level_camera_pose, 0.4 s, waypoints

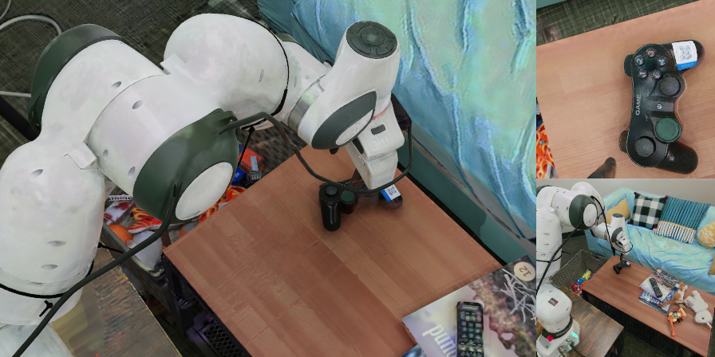R 128 1162 710, -1 100 0, 40 0 -92, 80. Camera 1310, 0 86 51, 100 0 0
R532790428499600500540500408080

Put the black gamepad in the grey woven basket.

R537800433500600500538500407080
